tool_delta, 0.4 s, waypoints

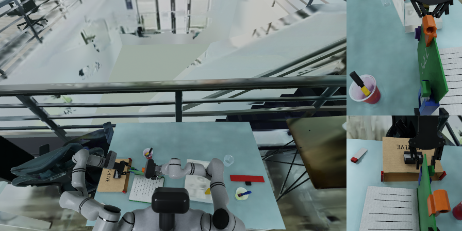R -166 1041 366, -48 85 22, 12 -18 98, 3. L -336 1082 406, 61 79 7, -11 17 -98, 36. Camera 1233, -2 78 62, 100 3 0

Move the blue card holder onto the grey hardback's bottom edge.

R500500500500500500497 L501503530500500501501
